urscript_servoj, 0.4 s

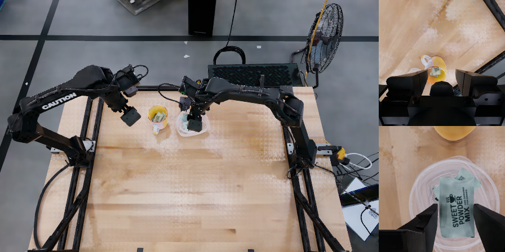R joints -20 122 104 -53 -5 -13, 161 2 119, 4 34 -94, 99 -12 0, 33. L joints 30 80 80 -81 -2 -13, 127 242 223, 12 -13 -98, 74 67 0, 49. Camera -307 6 1039, 42 0 -91, 1 -100 0
servoj([-0.3527, 2.1379, 1.8234, -0.9189, -0.0941, -0.2341]) # right
rq_move(151) # right
servoj([0.5293, 1.3935, 1.3948, -1.4136, -0.0426, -0.2200]) # left
rq_move(99) # left

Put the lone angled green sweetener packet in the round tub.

servoj([-0.3526, 2.1506, 1.7968, -0.8850, -0.0956, -0.2297]) # right
rq_move(169) # right
rq_move(96) # left
